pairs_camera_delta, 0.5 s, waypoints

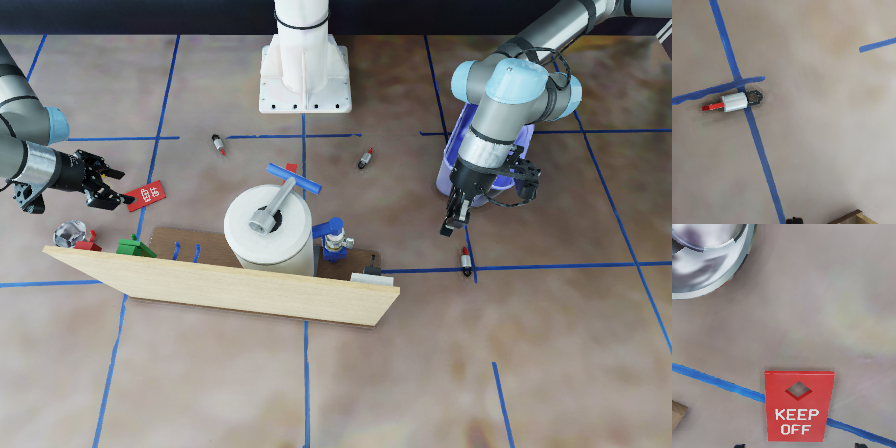R -493 -84 855, 40 15 90, -50 -79 35, 74. L 224 12 738, -15 75 64, -24 60 -76, 0. Camera 817, 4 -42 -91

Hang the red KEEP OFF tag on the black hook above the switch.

R: position x=+12 y=+12 z=+47 rotation rx=+0.0 ry=+0.1 rz=+0.3 grip=+1 | L: position x=+0 y=+0 z=+0 grip=-1
